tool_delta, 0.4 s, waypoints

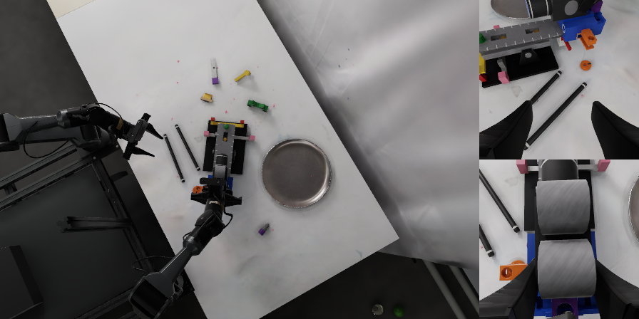R -69 1303 114, 6 85 53, 100 -1 -9, 48. L -287 1278 257, 70 65 -31, -41 0 -91, 61. Camera 1442, 0 99 16, 100 0 0

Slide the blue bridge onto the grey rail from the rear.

R511500506500501500486 L500500500500500500499
